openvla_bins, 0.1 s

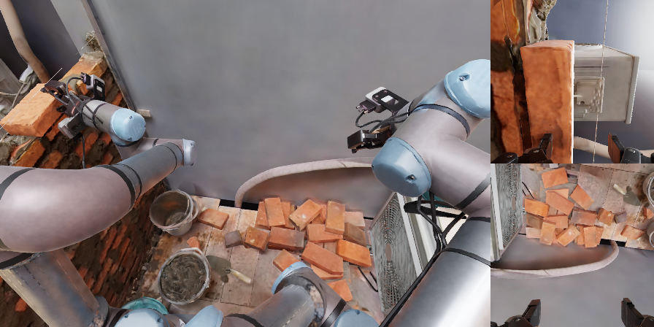R 309 -37 633, 2 19 98, -100 -1 2, 88. L -564 -191 762, -89 -32 33, -6 -63 -77, 65. Camera 1493, -3 -63 -78

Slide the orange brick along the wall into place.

128 128 128 128 128 128 255 125 128 128 128 128 128 188
